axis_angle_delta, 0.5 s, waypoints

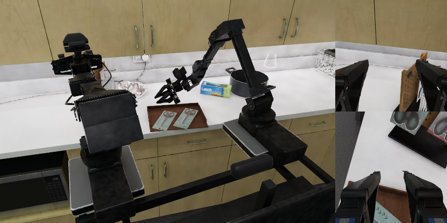R 432 -41 152, 22 87 -43, 95 -9 30, 32. L 294 312 466, 100 7 5, 7 -100 0, 65. Camera -591 313 747, 79 -32 -53, -37 -93 0

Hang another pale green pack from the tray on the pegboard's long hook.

right position: -2.5 -10.6 -4.7; rotation: -0.86 -0.09 0.51 34.5; gripper: 3.3
left position: 0.0 0.0 0.0
